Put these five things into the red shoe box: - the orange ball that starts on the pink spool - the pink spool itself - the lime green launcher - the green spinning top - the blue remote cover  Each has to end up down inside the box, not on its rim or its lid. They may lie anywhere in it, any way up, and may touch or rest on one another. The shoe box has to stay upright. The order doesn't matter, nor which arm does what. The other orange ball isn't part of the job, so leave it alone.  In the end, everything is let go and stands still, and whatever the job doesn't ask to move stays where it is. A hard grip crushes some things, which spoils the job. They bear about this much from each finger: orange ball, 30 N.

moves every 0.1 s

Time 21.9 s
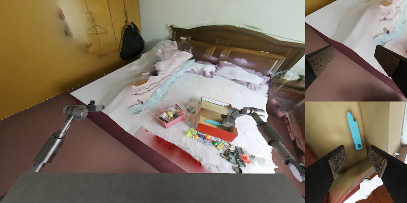C543 R660693394512591540562462569048e640611274 L387652397500569572600499501078e381625255 E500543

R491486490503516506514
R489488489503516506505
R487489487502516506500
R483491487502516506500
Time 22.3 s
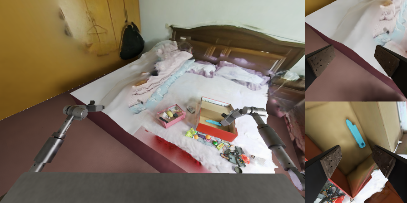C543 R655687390514590540580466549057e637614268 L387652397500569572600499501078e381625255 E500543

R482493486502517506500
R478496484502517506500
R476497483503516506500
R473500481503516506500
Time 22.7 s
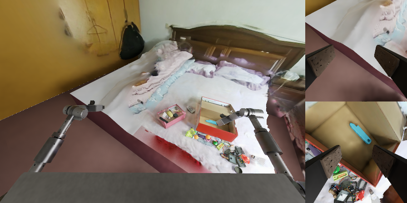C543 R646685383516590540593472526057e629619262 L387652397500569572600499501078e381625255 E500543

R471501480502517506500
R471503480502517506500
R472503481502516506500
R474508482502516506500
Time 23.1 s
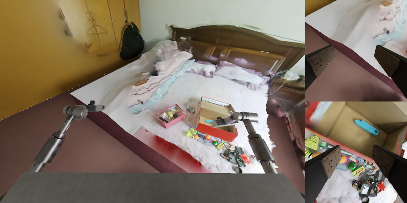C543 R634686375518590539598481500057e618623255 L387652397500569572600499501078e381625255 E500543

R476511484503517506500
R479516486503517506500
R482520488502516506500
R486526491502516506500
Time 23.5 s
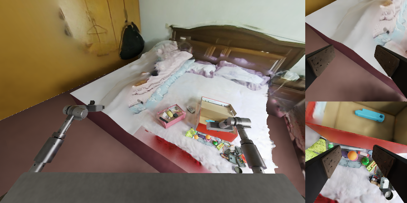C543 R627693370519590538596490475057e607625250 L387652397500569572600499501078e381625255 E500543

R490528494502514505500
R494521496501509504500
R497517498501507503500
R499516500501506502500
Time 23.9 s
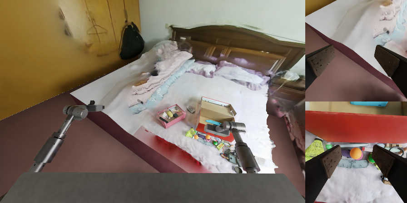C543 R625702368520591537592496461057e602625249 L387651397500569572600499501078e381625255 E500543

R499515499501505502500
R499511500501504501500
R499509500500503501500
R499507501500503501500
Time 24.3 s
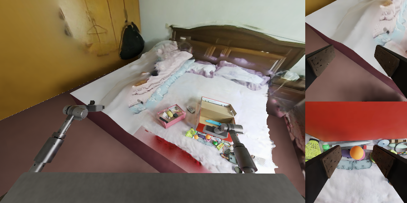C543 R625706368520591536589498455057e600625250 L387651397500569572600499501078e381625255 E500543

R500506501
R500506500501502501500
R500505500
R499505500500502501500
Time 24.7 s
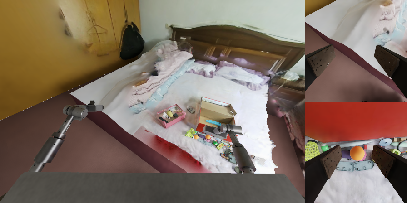C543 R625708368520591537588499453057e599625250 L387651397500569572600499501078e381625255 E500543

R500505500
R500503500
hold
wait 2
R500509501
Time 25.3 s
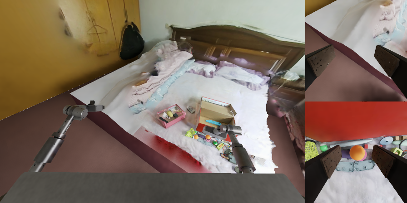C543 R625709368520591536588500452057e599625251 L387651397500569572600499501078e381625255 E500543

R501519501
R501523500501500499500
R502522500
R501513500500500500495
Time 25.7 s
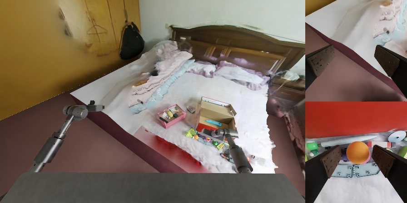C543 R625719368521591537588500452056e599625252 L387651397500569572600499501078e381625255 E500543

R500503501500500500495
R500499501500500500494
R500500500500500500494
R500500500500500500494
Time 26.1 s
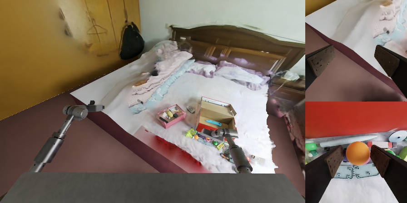C543 R625719368521591537588500452050e599625252 L387651397500569572600499501078e381625255 E500543

R500501500500500500494
R500501500500500500494
R500500500500500500494
R500500500500500500494
